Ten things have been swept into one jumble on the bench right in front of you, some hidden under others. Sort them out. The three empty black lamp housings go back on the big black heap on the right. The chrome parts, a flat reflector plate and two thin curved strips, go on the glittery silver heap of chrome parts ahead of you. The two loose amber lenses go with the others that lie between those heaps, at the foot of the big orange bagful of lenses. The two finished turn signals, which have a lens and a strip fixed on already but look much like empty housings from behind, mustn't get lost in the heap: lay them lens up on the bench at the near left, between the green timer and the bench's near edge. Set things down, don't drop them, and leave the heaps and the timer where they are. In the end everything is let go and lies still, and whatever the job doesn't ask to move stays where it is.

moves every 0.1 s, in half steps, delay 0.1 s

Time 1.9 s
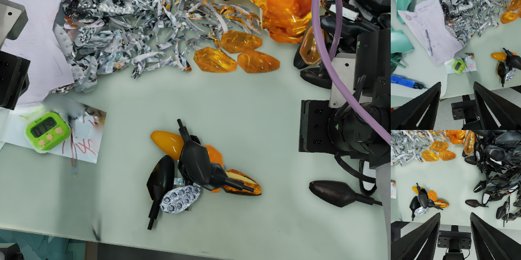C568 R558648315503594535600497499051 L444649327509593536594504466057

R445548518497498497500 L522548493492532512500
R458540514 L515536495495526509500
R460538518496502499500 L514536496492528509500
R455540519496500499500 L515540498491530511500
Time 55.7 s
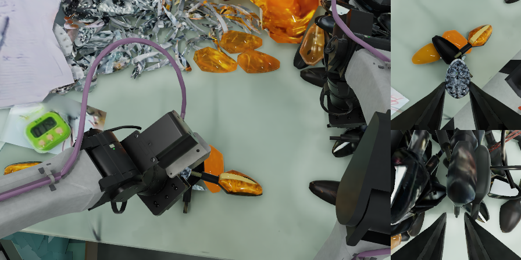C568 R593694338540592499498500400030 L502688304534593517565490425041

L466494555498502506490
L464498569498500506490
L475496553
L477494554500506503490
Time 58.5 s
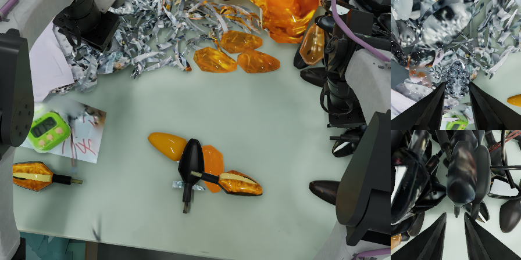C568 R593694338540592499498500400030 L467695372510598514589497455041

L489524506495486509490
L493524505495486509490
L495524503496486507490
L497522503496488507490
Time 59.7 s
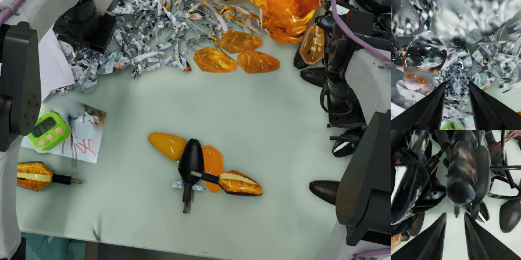C568 R593694338540592499498500400030 L464701373504599511595500468041

L504506501
L506506500
L506504500
L504502501
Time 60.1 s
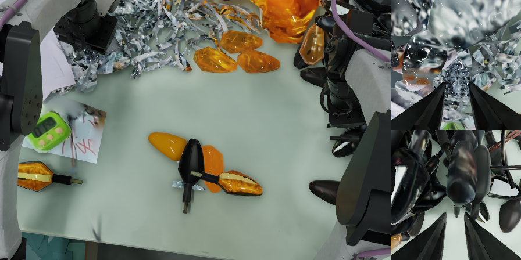C568 R593694338540592499498500400030 L465702373502599511595502468041

hold
hold
hold
hold
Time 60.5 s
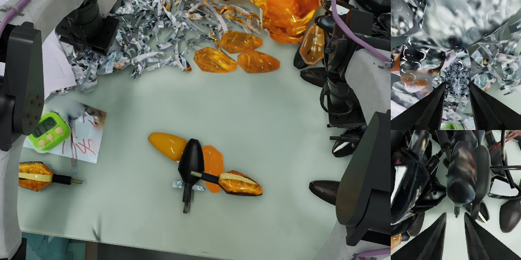C568 R593694338540592499498500400030 L465702373502599511595502467041

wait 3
L499500502500500500516
L500500500500500500516
L500500500500500500515
hold
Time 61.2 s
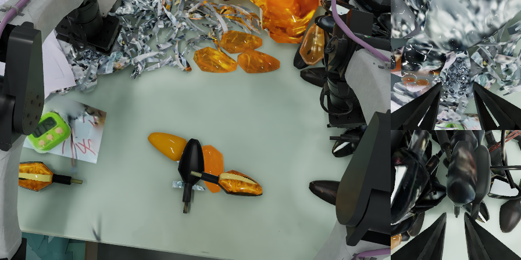C568 R593694338540592499498500400030 L465702373502599511595502467056

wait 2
L501468496
L502436491
L516420479498504499500
L527414463497510500500
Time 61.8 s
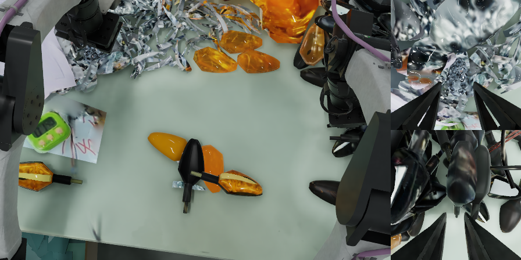C568 R593694338540592499498500400030 L465698374502599512595502468056

L546426442496516499500
L559432432497522497500
L564444426495526496500
L546462434494522498500
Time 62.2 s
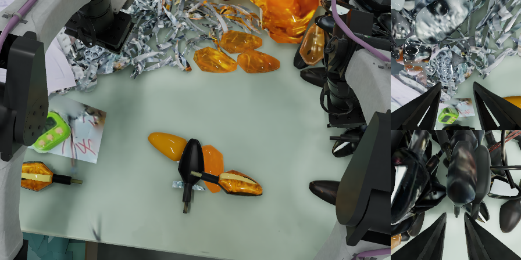C568 R593694338540592499498500400030 L474690367503599510591502459056

L544474435493522499500
L546480429493524496500
L555478421493528496500
L549472434494524495500
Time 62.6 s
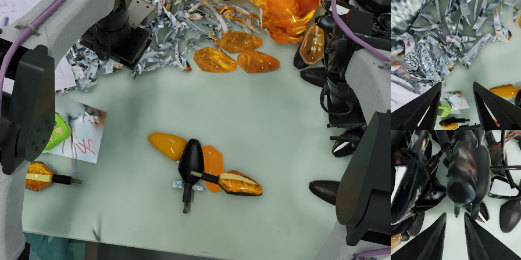C568 R593694338540592499498500400030 L481690358502600505587501450056

L552470437495526493500
L551474433495528493500
L555478421494530495500
L548478433494526495500
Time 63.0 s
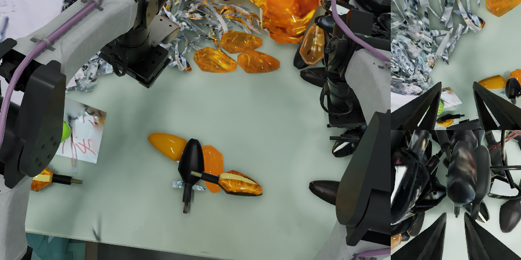C568 R593694338540592499498500400030 L490689350504600503580499440056

L551476433492528493500
L549478431492530493500
L554478423491534495500
L539478433491528495500
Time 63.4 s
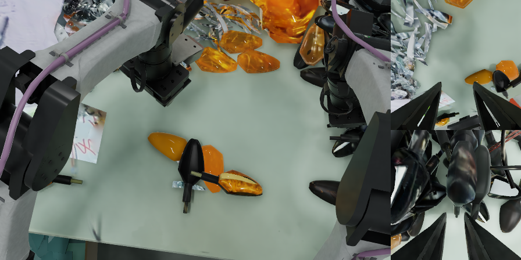C568 R593694338540592499498500400030 L500689342505600499571496430056

L542476430491530495500
L542476430490532494500
L543476429490534494500
L554476423487540494500
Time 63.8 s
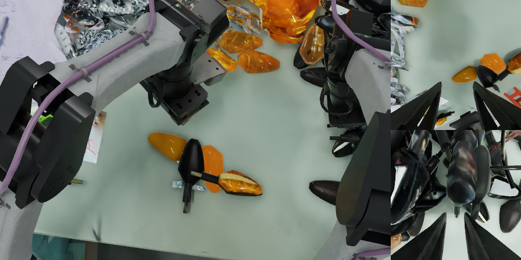C568 R593694338540592499498500400030 L508689333505600495560493420056

L558476421487544494500
L547476437490538494500
L545486436486542495500
L543494432483546498500
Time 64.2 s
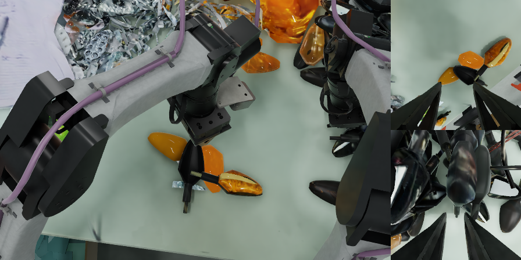C568 R593694338540592499498500400030 L517686324507599491543489410056

L548498430480552499500
L545496427480554499500
L526496443483542498500
L516494451483540498500
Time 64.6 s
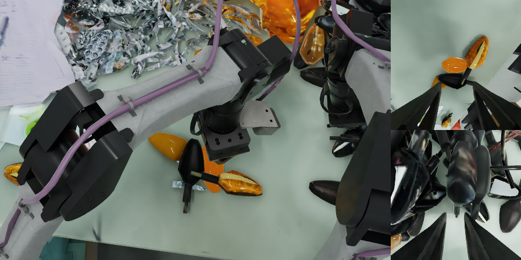C568 R593694338540592499498500400030 L527687316505599485521484403056

L511494457482538500500
L514494459482538500500
L511496457482538500500
L506494457483536501500
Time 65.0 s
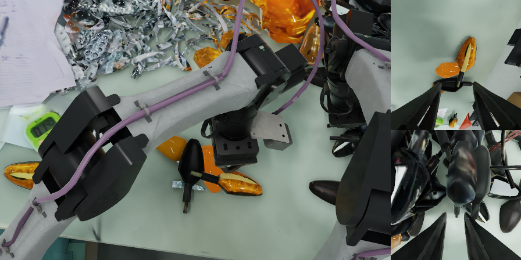C568 R593694338540592499498500400030 L530687313503598480505480402056

L502494462483534501500
L502494467484532500500
L500494466484532500500
L502494464483532501500
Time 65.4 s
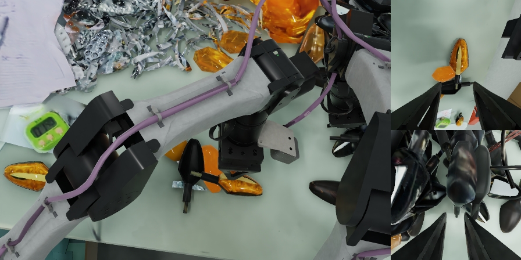C568 R593694338540592499498500400030 L532686311500597477491477403056

L499494467486526501500
L495494472486518501500
L490494475487512502500
L489494480487508502500
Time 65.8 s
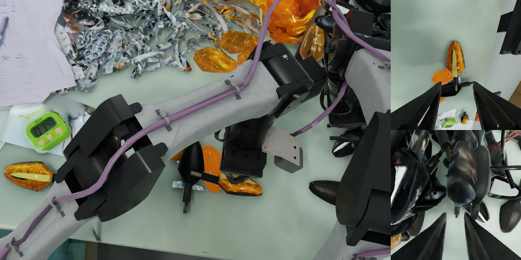C568 R593694338540592499498500400030 L533686309498597475483475405056

L492496482490506502500
L492496482490504502500
L493496483492504501500
L495498488493502502500
